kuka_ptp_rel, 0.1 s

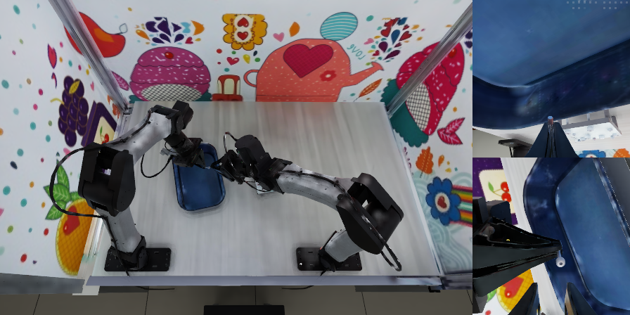R joints 47 93 52 3 -18 77, 269 57 136, 30 76 -58, -23 -54 -81, 20. L joints -19 109 81 -65 30 -86, 291 109 100, -21 -46 -86, 92 -39 -2, 2. Camera -90 0 901, 46 -1 -89, 0 -100 1

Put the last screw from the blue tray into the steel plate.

R: GRIP(19.7)
L: PTP_REL {A1 0.07, A2 0.03, A3 -0.04, A4 -0.01, A5 0.07, A6 0.14}
L: GRIP(0.0)
